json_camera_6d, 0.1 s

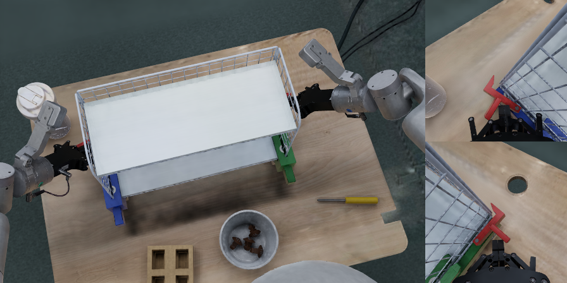R 181 -92 1207, -63 -2 78, 56 -70 44, 0. L -279 19 1169, 44 -27 86, 87 36 -33, 0. Camera 1217, 0 -31 -95
{"right": {"position": [0.181, -0.092, 1.207], "rotation": [-0.535, -0.713, -0.453, 0.562, -0.701, 0.440], "gripper": 0.000}, "left": {"position": [-0.279, 0.019, 1.169], "rotation": [0.222, -0.890, -0.398, 0.871, 0.364, -0.330], "gripper": 0.000}}

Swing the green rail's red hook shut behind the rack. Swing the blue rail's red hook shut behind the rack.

{"right": {"position": [0.179, -0.100, 1.209], "rotation": [-0.534, -0.713, -0.456, 0.565, -0.701, 0.435], "gripper": 0.000}, "left": {"position": [-0.285, 0.012, 1.170], "rotation": [0.220, -0.891, -0.397, 0.877, 0.359, -0.319], "gripper": 0.000}}
